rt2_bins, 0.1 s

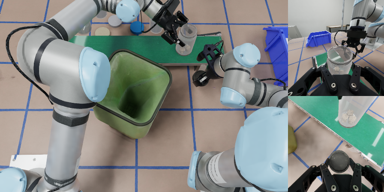R 436 -286 67, 23 17 -96, 62 -79 1, 72. L 576 -219 156, -45 -77 -45, -87 50 0, 75. Camera 0 -5 926, 38 -3 -93, -2 -100 3

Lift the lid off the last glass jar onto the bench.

0 127 128 126 128 128 128 162 128 128 128 128 128 128 155
